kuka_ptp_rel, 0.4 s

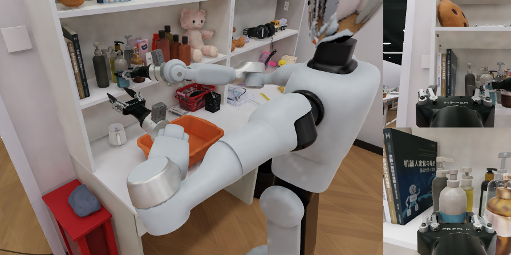R joints 5 85 -39 69 73 -18 48, 806 93 420, 97 18 -17, 18 -98 0, 55. L joints 6 -15 57 -119 -59 -27 -50, 607 261 440, 96 -7 26, -8 -100 0, 68. Camera -159 778 835, 54 -66 -53, -78 -63 0

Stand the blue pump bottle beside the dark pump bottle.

R: PTP_REL {A1 1.59, A2 0.29, A3 -2.96, A4 -2.32, A5 2.11, A6 2.39, A7 -0.98}
R: GRIP(32.2)
L: GRIP(68.6)
